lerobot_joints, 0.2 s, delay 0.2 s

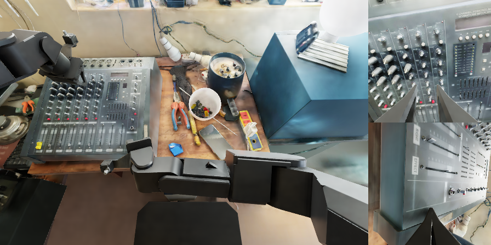R joints -29 1 86 -89 24 8 66, 429 173 114, 72 36 -59, 61 9 79, 0. L joints 61 -57 -77 87 78 23 -64, 604 367 211, 25 0 -97, -13 -99 -4, 28. Torso joints 20. Base. Camera 220 24 611, 50 0 -87, 0 -100 0
{"right_j1.pos": -28.9, "right_j2.pos": 0.7, "right_j3.pos": 86.1, "right_j4.pos": -89.0, "right_j5.pos": 23.9, "right_j6.pos": 8.0, "right_j7.pos": 65.6, "right_grip.pos": 0, "left_j1.pos": 61.2, "left_j2.pos": -56.7, "left_j3.pos": -77.0, "left_j4.pos": 87.4, "left_j5.pos": 77.8, "left_j6.pos": 23.0, "left_j7.pos": -63.6, "left_grip.pos": 28, "t1.pos": 20.0, "forward.pos": 0.0, "left.pos": 0.0, "turn_left.pos": 0.0}

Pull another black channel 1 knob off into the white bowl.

{"right_j1.pos": -28.4, "right_j2.pos": 0.9, "right_j3.pos": 86.3, "right_j4.pos": -88.3, "right_j5.pos": 23.5, "right_j6.pos": 8.3, "right_j7.pos": 65.5, "right_grip.pos": 0, "left_j1.pos": 61.2, "left_j2.pos": -59.1, "left_j3.pos": -75.9, "left_j4.pos": 77.7, "left_j5.pos": 80.9, "left_j6.pos": 13.3, "left_j7.pos": -63.5, "left_grip.pos": 29, "t1.pos": 20.0, "forward.pos": 0.0, "left.pos": 0.0, "turn_left.pos": 0.0}
